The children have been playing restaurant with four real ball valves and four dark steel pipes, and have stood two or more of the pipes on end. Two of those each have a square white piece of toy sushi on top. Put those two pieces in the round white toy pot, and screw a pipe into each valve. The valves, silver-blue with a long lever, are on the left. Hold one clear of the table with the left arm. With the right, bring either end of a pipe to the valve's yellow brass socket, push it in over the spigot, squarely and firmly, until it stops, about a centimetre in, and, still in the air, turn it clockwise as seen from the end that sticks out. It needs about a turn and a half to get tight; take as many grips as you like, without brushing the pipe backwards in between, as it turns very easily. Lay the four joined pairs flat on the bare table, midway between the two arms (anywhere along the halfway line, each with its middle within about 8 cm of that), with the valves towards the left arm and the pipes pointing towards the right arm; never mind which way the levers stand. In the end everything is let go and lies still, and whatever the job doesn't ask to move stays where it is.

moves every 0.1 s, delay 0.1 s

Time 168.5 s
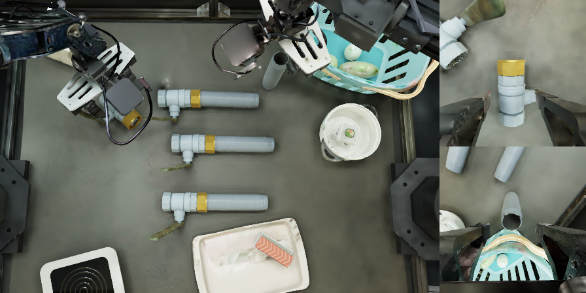C582 R536644313500600502549502413058 L457672297511596474565512575052

R501534499 L504514495
R501526500 L504509495
R501523500 L504507495
R502522500 L504506495
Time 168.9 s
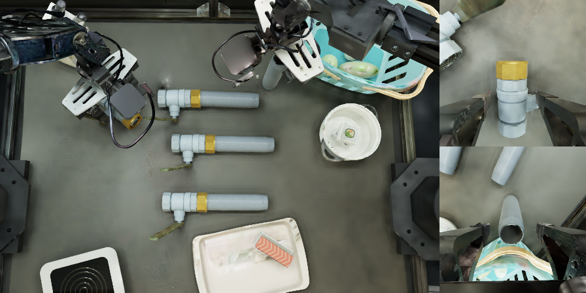C582 R535651313499600502549503413058 L457676296511596475565512575052

R502522500 L504506495
R502520500 L504505495
R502518500 L504504495
R502516500 L503503497
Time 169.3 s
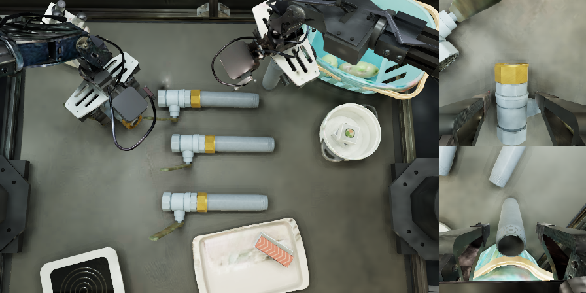C582 R535656313499600502549503413058 L458678296511596475565512575052

R503516500 L503503497
R503515500 L503504497
R503515500 L503504496
R503514500 L503503496
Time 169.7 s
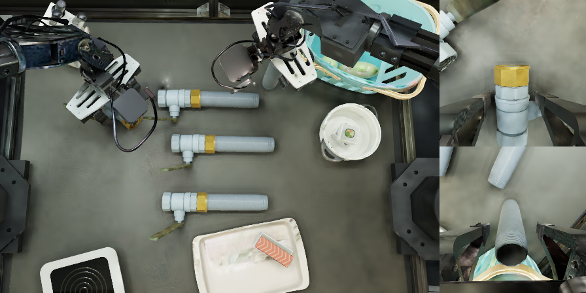C582 R535658313499600502549503413058 L458679295511596475565512575052

R503511500 L503501497
R503509500 L502501497
R503509500 L502500497
R503508500 L502500498
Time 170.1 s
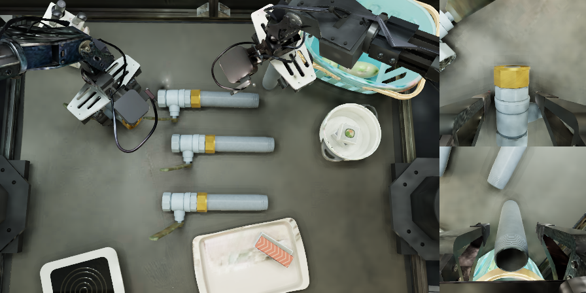C582 R535660313499600502549502413058 L458680295511596475565512575052

R502505501 L502500498
R502503501
R502501501
R502501500
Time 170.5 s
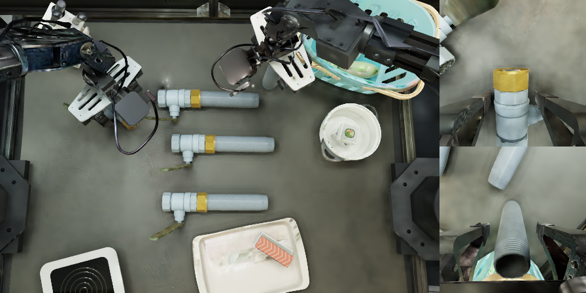C582 R535662313500600501549501413058 L459680295511596475566512574052

hold
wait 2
R500501500500500501460 L500500500500500501460
R500500500500500501460 L500500500500500501460
R500500500500500501460 L500500500500500500462
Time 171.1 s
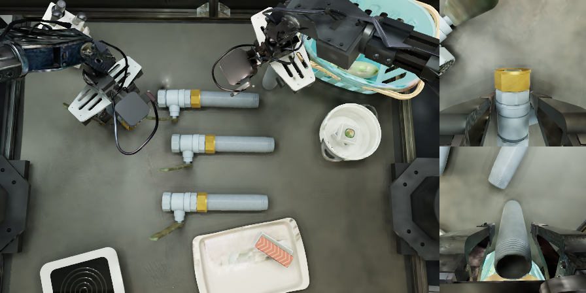C582 R536662313500600501549501413038 L459680295511596475566512574038

R499499500500500500468 L501499501500499500463
R500499500500500500468 L500500500499499500463
R499499500500500501468 L501500500499499500463
R498484500500497504490 L501484500
R498468500500495507490 L501469502
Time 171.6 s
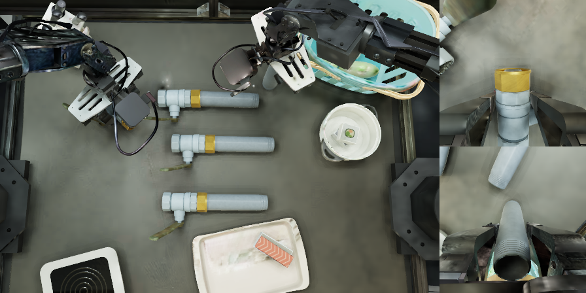C582 R536662313500600501550501413033 L458680294510596474566513574038

R496460498501492513490 L503456504502496496490
R495458496503490517490 L506448506504492493490
R493460494503490519490 L508447506504490491490
R491461491504489519490 L510448505503489491490
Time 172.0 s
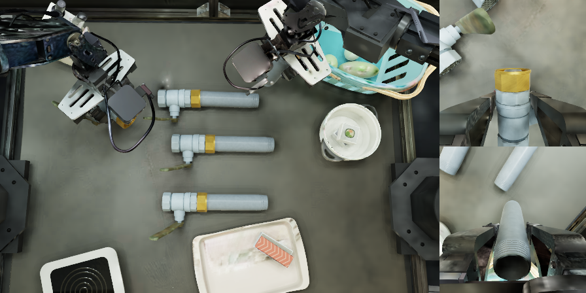C582 R535652311486599500559508420033 L459669293513596474562513578038

R489460489504489520490 L513450505503487490490
R488459487504490519490 L515450506503487489490
R487460486505490519490 L517452506503487489490
R486461485505490519490 L519453505503487489490
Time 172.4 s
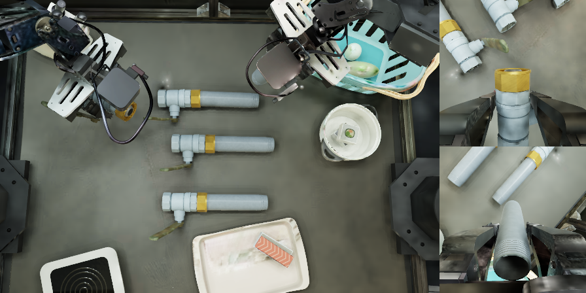C582 R533640307465594500567525430033 L462654294524595478551507586038

R484463484506490520490 L522457504503487489490
R483464483506491520490 L523460503502488488490
R482466483507491519490 L524464502502488488490
R481468483507492519490 L525465502502488487490
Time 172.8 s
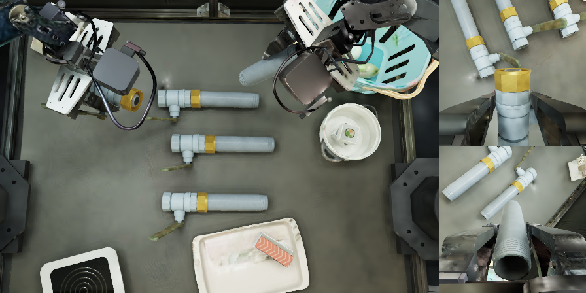C582 R529629302446584501568545442033 L468644294535592484536503593038

R478472482507491519490 L524470503502488487490
R476475481508491519490 L524472502501488487490
R475479483508492519490 L522478502501488488490
R475482484508493519490 L521483502500488488490
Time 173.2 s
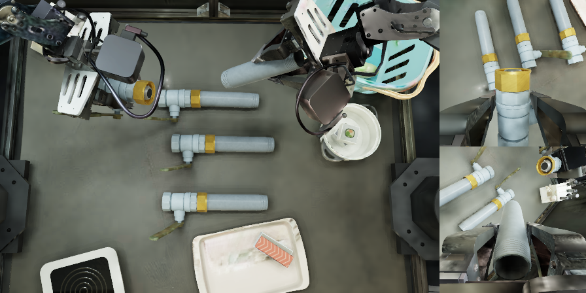C582 R523621297429570502563565456033 L475637295547588490522500598038

R475487487508493520490 L518490501500489487490
R475490490508494520490 L514496501499489487490
R477497493504497514490 L509498501500490489490
R479502496500500508490 L506497501500493492490
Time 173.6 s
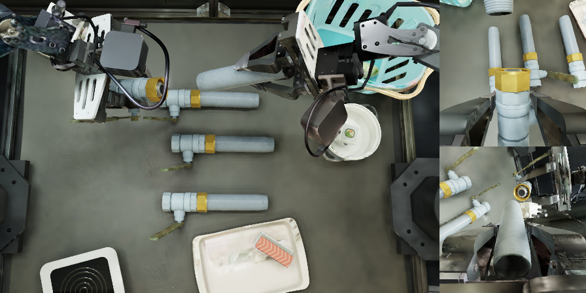C582 R515618294415553502550582472033 L480637295558581495509500600038

R482506496498500504490 L504496501501495494490
R485506496 L504496501501497495490
R487504496499499502490 L504494501501497495490
R488502496 L504494501501498495490
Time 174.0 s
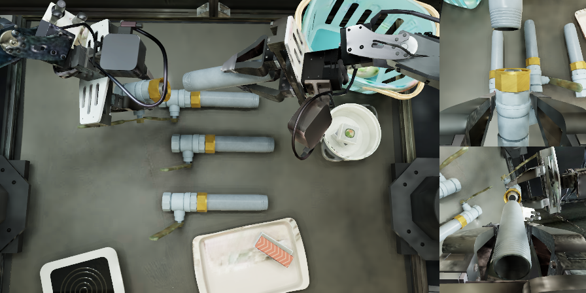C582 R511620294412548502546585473033 L481639295561579498503501600038

R488501497499499502490 L503494501501498495490
R488502497499500502490 L503494501502498495490
R488501497499500503490 L502494502502498496490
R489499496 L502492503502498496490
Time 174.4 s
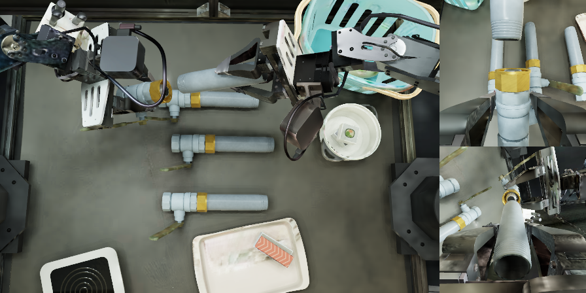C582 R508621294412547502545585474033 L481640295563577498501502600038

R492498496 L502492502502499497490
R494499496 L502491502502499497490
R494498496 L502491502502500497490
R494498496 L502491502502500497490
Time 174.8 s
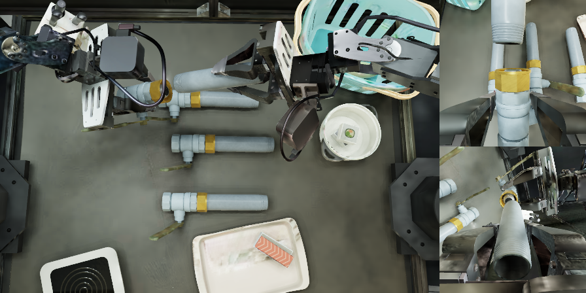C582 R507621294411546503544586474033 L481641295564577499500502600038

R495497496 L502491502502500497490
R495497497 L501493502
R497497500 L501496502
R497497500 L500497502
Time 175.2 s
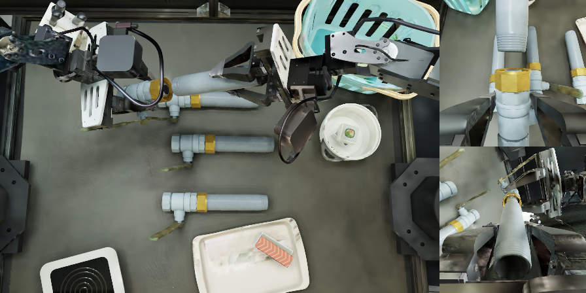C582 R507622293411546502544586473033 L481639295565576499500501600038

R499497500
hold
hold
hold
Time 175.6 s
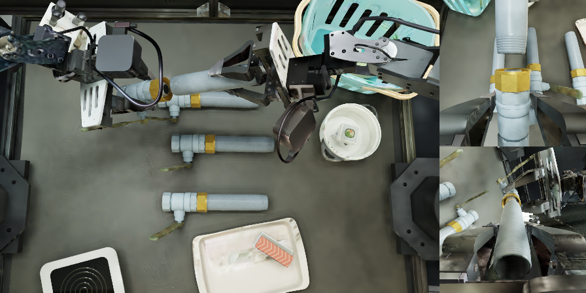C582 R506621293411546502544586473033 L482638295566575500500500600038

R498501501500498500490
R497503501499497500490
R496504500
R496504502
R495503504
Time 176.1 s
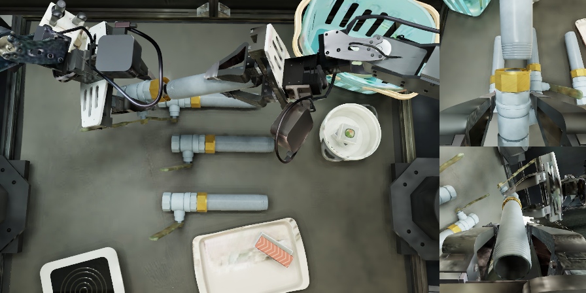C582 R505622292411546498544586473033 L482638295566575500500500600038

R497501503
R499501502
hold
hold
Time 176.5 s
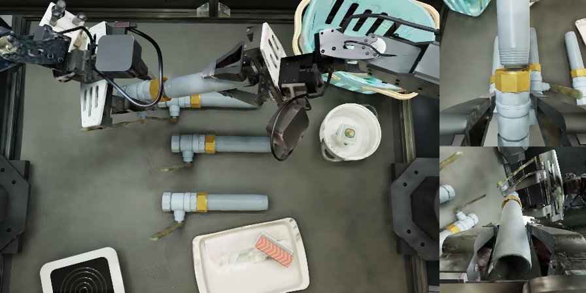C582 R504623293411546498544585473033 L482638295566575500500500600038

hold
hold
hold
hold
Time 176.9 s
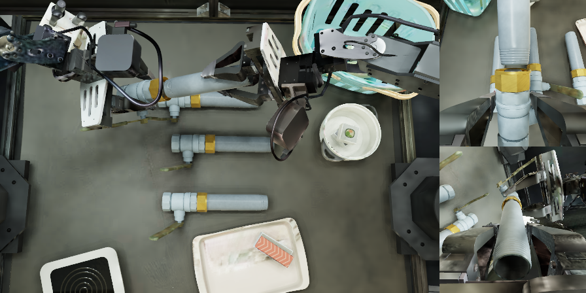C582 R504622293411546499544586473033 L482638295566575500500500600038

hold
R499501501
R499502502
R497503502
R496503501
R496502501
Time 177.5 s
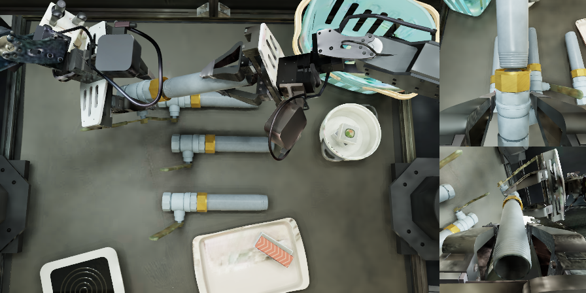C582 R503623293411546499544586473033 L482638295566575500500500600038

R495502499
R496501499
R498501498
R499500498
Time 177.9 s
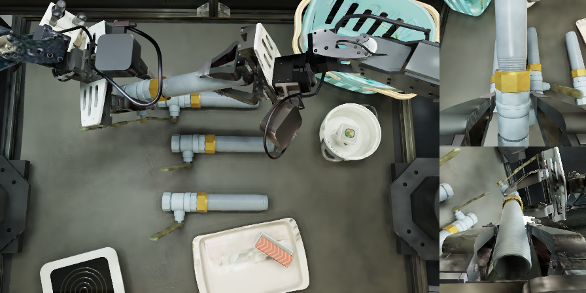C582 R502624294411546499544586473033 L481638295566575500500500600038

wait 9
R496502500
R493503500
R494503499
R493503499500500499490 L502500499
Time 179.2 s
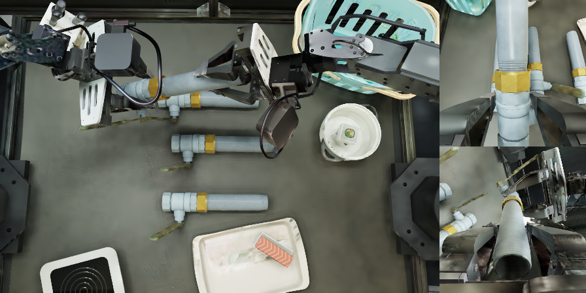C582 R501624294411546499544586474033 L481639296566575500500500600038

R492504497 L502500497
R491504496 L503499497
R493504495 L504498495500501496490
R495502494 L506497494499501492490
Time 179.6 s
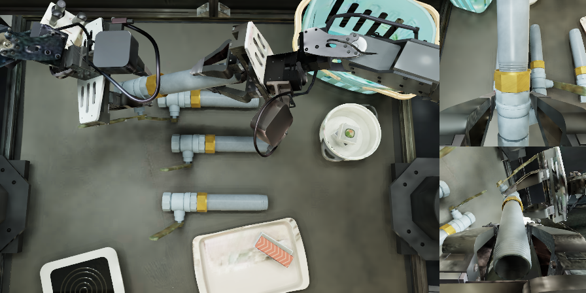C582 R499625295411546500545586474033 L480639297565576501499500600038

R497501496480510500490 L505497495499500489490
R498500497460521500490 L505496496499500488490
R497500496450526500490 L505495496499500488490
R498500498449527500490 L505495496499499488490
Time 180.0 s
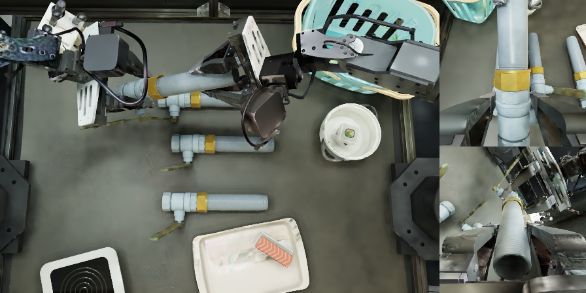C582 R499625294411546500538571441033 L481639296573568501500499600038

R498500498448527499490 L505494496498499491490
R499500500448527499490 L504494496498499495490
R500501501448527499490 L503495497498500497490
R500502500449527499490 L503495496
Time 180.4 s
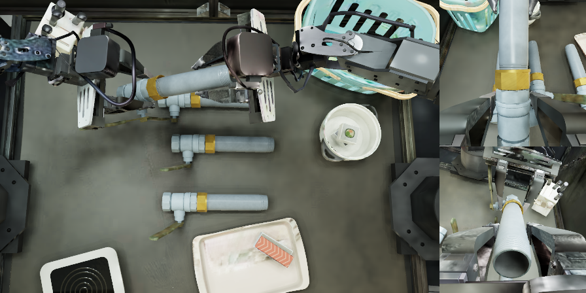C582 R498624294411546499508514401033 L481639296578563501499499600038

R500502500449527500490 L503495496
R500503500449527500490 L503495498
R500504499448527499490 L503496498
R501504498447526499490 L503497497
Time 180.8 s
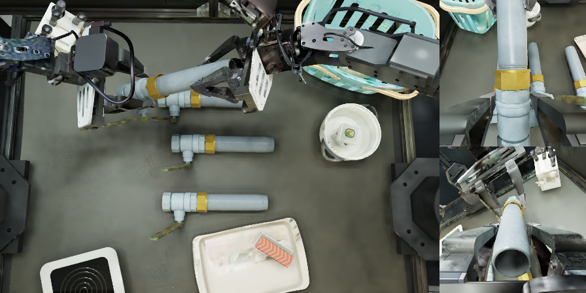C582 R498623295411546500474450417033 L481639296579562501499500600038

R501505497448526499490 L503498497
R501504495448526500490 L503498497
R501504495447527500490 L502498497
R501503494447527500490 L502498497
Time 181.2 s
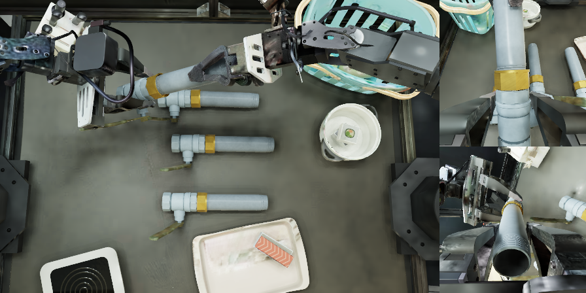C582 R498623297411546500455413480033 L481638296579562501498500600038

R500502493448526499490 L502498496
R500502493448526499490 L502498496
R500502493449526500490 L503498496
R501501493449526500490 L503498496
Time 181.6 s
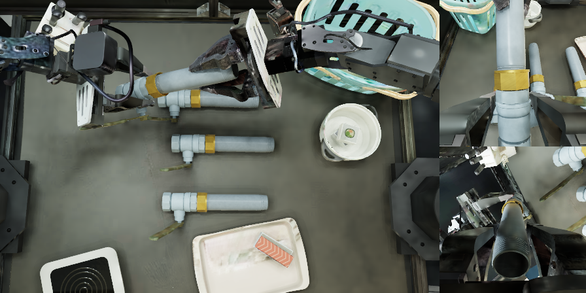C582 R498624297411546499461426555033 L481639297579562502498500600038

R502501494449527500490 L503498495
R503502496449527499490 L503498495
R503502496449527499490 L503498495
R503502497449527499490 L503498496
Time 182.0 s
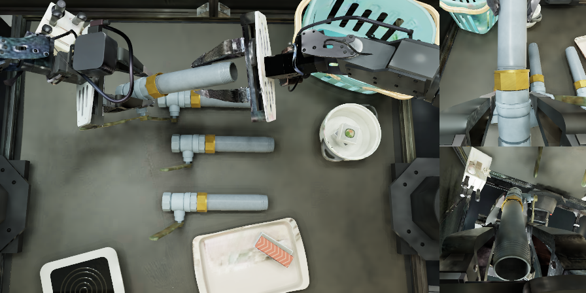C582 R498624296411545499490482598033 L481638297579562501498500600038

R503503496449526498490 L502498497
R503504497449526498490 L502499497
R503505497450526498490 L501499499
R502503497450526498490
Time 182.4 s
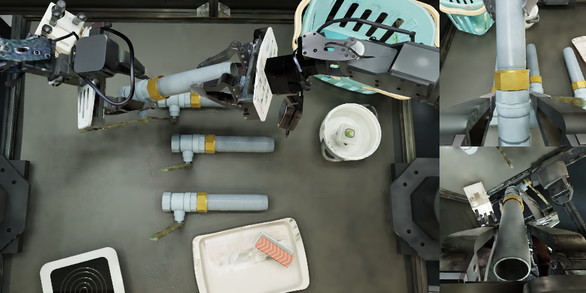C582 R498625295411545499524548585033 L482638295579561500500500600038

R502503497449527498490
R501503498449527499490 L500499502
R501502497469516499490 L499500502
R501502497488506499490 L500499502
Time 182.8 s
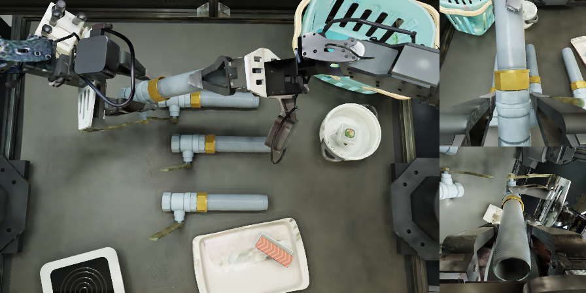C582 R499625295411546500544585528033 L482638295579561500500501600038

R500501497 L500499502
R500501497
R501501498 L499500502
R501502498 L500499502
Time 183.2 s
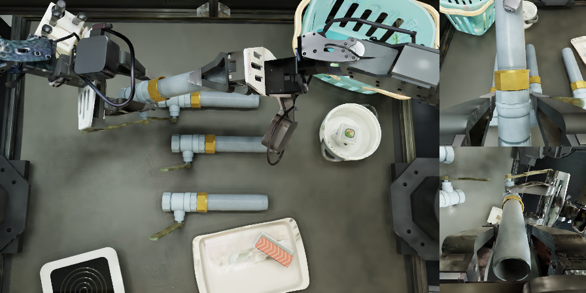C582 R499625294411546500545587522033 L482638295579561500500501600038

R501502498 L500499502
R501502498 L500499502
R500502497
R500501498 L500499502
R501501498
R500501498
R501502498
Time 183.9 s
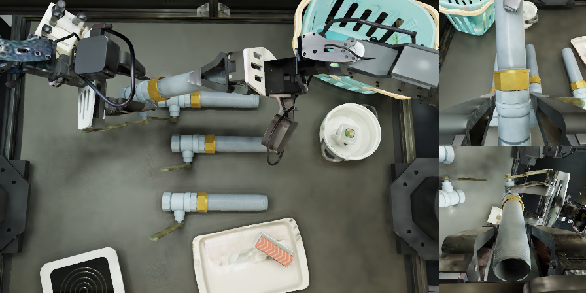C582 R499625294411546500545586522033 L482638295579561500500501600038

R500501498
R500501499500499500527
R500502499500499500527
R500501499500500500522
R502502504
R502502506
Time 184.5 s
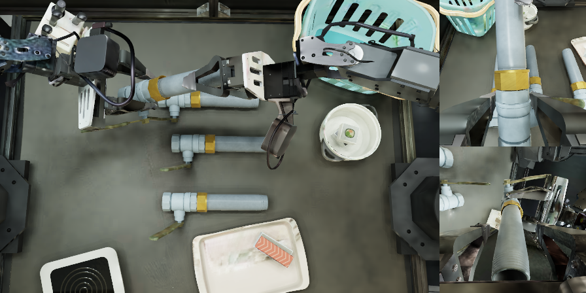C582 R498625293411546498545587522058 L482638295579561500500500600038

R502500505
R502500504 L499502500
R501500503521489500500
R501501504541478501500
R501500503551472501500
R502501502552472501500
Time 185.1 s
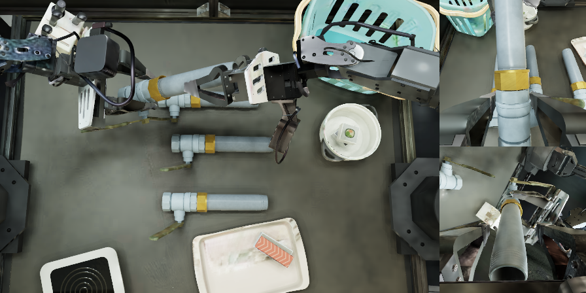C582 R499625293411546498537573558058 L482638295579561500500500600038

R501502501553471501500
R501502501553471501500
R501503503553471501500
R500503502553471501500
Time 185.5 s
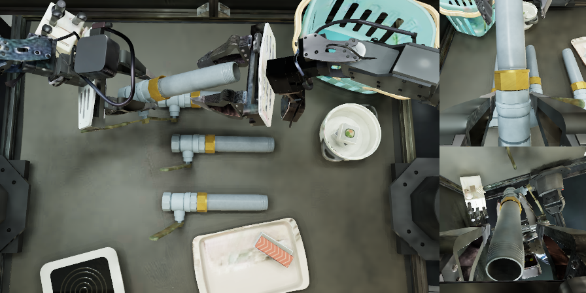C582 R499624294411546497505515599058 L482638295579561500500500600038

R501504502553471501500
R500502502554471501500
R500502503554471501500
R499500503555471502500
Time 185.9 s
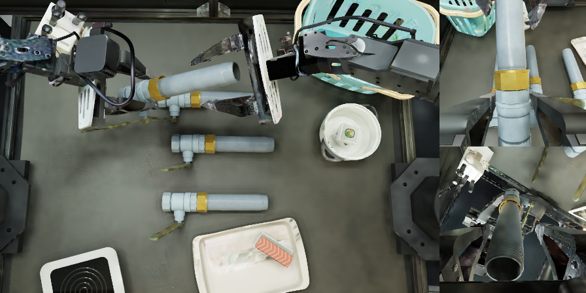C582 R499625294412546496470449580058 L482638295579561500500500600038

R498498503556470503500
R498497504556470503500
R498497504555470503500
R498497504555470503500
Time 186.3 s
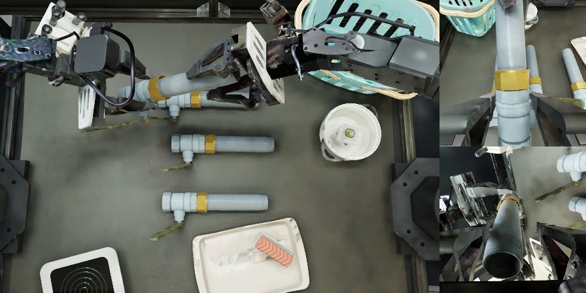C582 R499625293412547495453413513058 L482638295579561500500500600038

R498497504556470503500
R498496504556470503500
R498496504556470504500
R498496504556470504500
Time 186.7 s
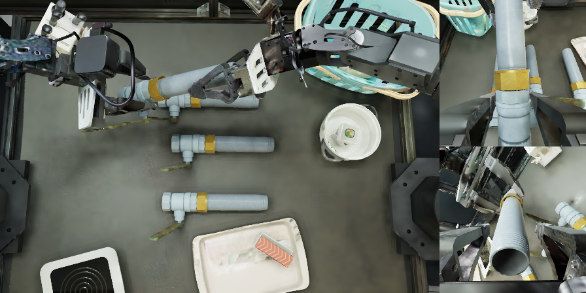C582 R499625293412547495466430437058 L482638295579561500500500600038

R498497504555470504500
R497496504555470504500
R497497503535481503500
R497496503514492502500
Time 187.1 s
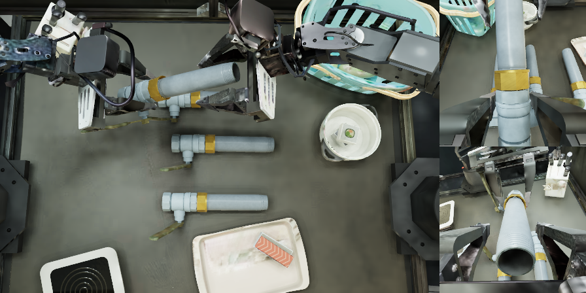C582 R499625293412547494500487401058 L482638295579561500500500600038

R497496502503498501500
R498496503
R497495503
R498496503
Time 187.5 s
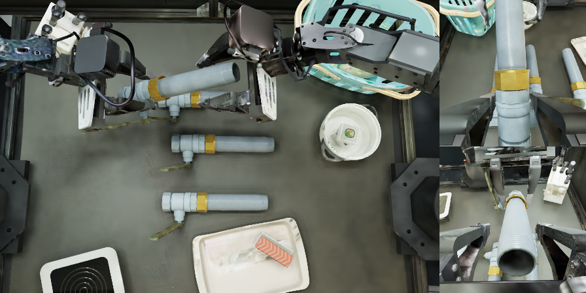C582 R499625292412547493504494400058 L482638295579561500500500600038

R498498502
R499498502
hold
hold
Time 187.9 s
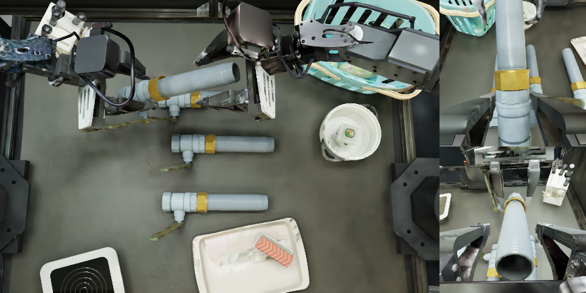C582 R498624293412547494505495400058 L482638295579561500500500600038

hold
hold
R501500502501501500460
R501499503502502500460
R501500502501502499460
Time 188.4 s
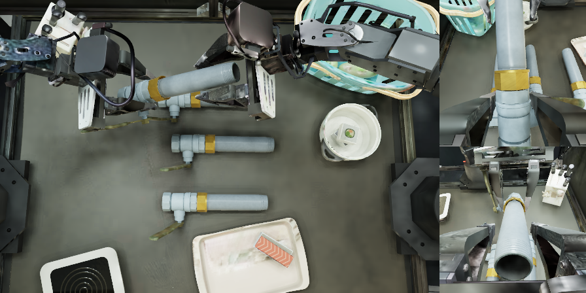C582 R498624293412547494504495400039 L482638295579561500500500600038

R501499501500501499468
R501499500500501500468
R501499499500500500468
R501499499481511499490
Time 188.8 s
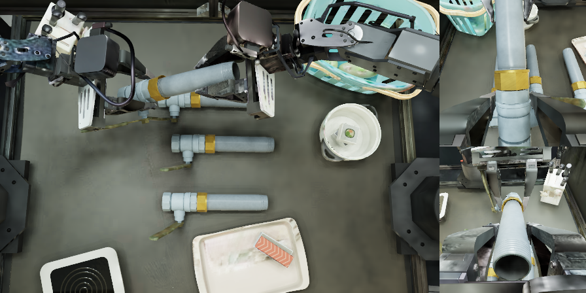C582 R498624294412547495503496400033 L482638295579561500500500600038

R501499499462521498490
R501499500452527498490
R501500499450527498490
R501499500449528498490
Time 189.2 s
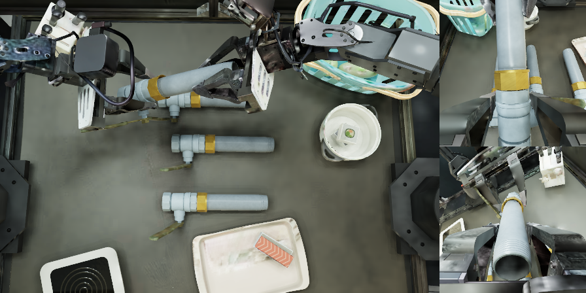C582 R498624294412547495478452415033 L482638295579561500499500600038

R501501501448528498490
R501502501449528498490
R501502500449528498490
R501502500449528498490
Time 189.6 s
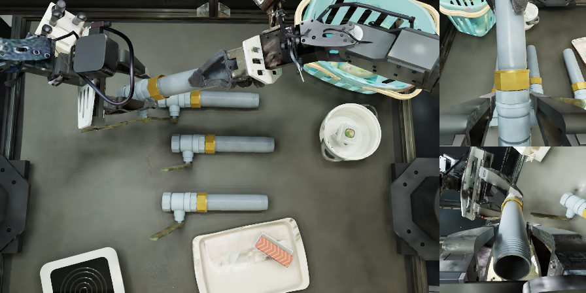C582 R498623295412547495457416466033 L482638295579561500499500600038

R501501500450528497490
R502501500450527497490
R502502500450527497490
R502503500450527497490
